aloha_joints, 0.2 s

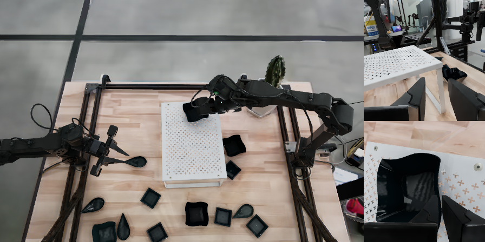R joints -20 93 78 -42 4 55, 150 -70 194, 25 49 -84, 30 -86 -41, 3. L joints 4 3 2 -5 23 9, -50 228 192, -32 -95 -6, -94 32 -13, 19. Camera -305 24 1040, 43 0 -90, 1 -100 0
[0.077, 0.047, 0.039, -0.094, 0.398, 0.164, 0.24, -0.342, 1.624, 1.362, -0.739, 0.068, 0.968, 0.04]

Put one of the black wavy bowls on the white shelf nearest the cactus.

[0.154, 0.089, 0.041, -0.087, 0.547, 0.218, 0.23, -0.341, 1.620, 1.369, -0.750, 0.068, 0.969, 0.16]
